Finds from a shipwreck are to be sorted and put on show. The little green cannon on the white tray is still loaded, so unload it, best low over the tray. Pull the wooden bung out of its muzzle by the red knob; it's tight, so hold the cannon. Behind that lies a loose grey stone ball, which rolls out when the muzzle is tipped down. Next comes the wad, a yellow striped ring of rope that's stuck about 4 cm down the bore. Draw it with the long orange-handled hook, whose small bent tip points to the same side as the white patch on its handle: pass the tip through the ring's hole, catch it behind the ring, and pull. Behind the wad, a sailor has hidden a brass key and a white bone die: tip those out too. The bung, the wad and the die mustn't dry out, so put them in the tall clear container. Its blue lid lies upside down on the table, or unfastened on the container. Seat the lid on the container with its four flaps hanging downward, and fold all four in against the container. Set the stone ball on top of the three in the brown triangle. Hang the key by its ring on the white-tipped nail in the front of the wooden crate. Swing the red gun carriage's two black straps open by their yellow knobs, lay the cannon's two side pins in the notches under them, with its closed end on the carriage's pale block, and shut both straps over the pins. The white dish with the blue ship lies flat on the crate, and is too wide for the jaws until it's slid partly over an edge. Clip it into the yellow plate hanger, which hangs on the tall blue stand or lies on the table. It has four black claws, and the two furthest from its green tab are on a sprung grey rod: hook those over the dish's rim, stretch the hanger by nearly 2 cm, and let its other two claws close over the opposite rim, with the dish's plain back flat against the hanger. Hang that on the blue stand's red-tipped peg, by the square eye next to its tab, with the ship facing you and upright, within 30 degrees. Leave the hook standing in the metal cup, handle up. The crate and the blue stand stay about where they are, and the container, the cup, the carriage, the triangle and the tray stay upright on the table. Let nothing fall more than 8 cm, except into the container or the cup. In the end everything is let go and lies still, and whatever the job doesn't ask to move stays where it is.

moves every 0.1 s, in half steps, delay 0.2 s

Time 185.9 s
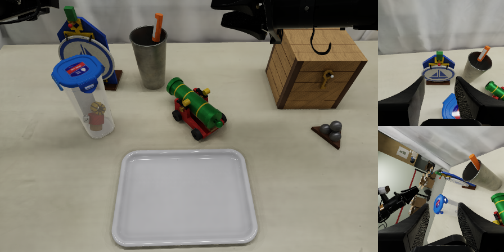C551 R514554348412527539540586533039 L437550355505556583600503492040

hold
hold
hold
hold
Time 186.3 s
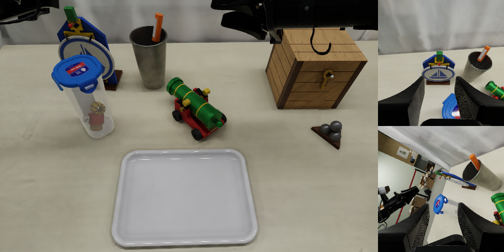C551 R514554348412527539540586533039 L437551355505556583600503492040

hold
hold
hold
hold
